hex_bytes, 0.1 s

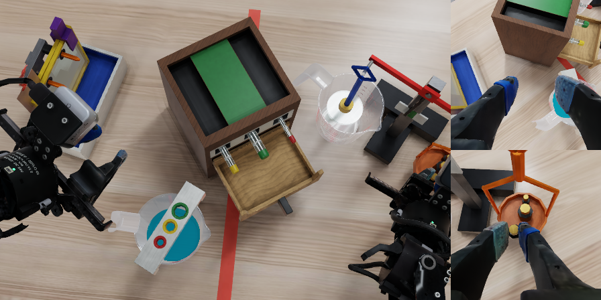R 284 726 180, 41 60 68, 85 1 -52, 9. L -130 588 183, 53 67 51, 70 -1 -71, 35. Camera 818, 0 96 29, 100 0 0

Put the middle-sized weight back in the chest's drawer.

7A87E675A81A7E97FAFFF8008008008008008009EA
